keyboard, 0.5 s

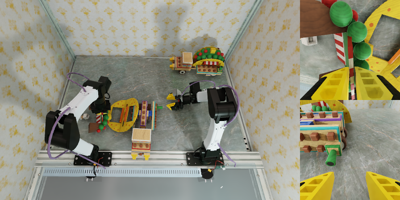R 122 902 497, -95 32 5, 6 2 100, 47. L -265 850 400, -14 99 -3, 98 14 16, 8. Camera 954, 1 87 49, 100 -1 0

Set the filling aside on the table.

R> x1 L> a1 r17 s1 j1 x8
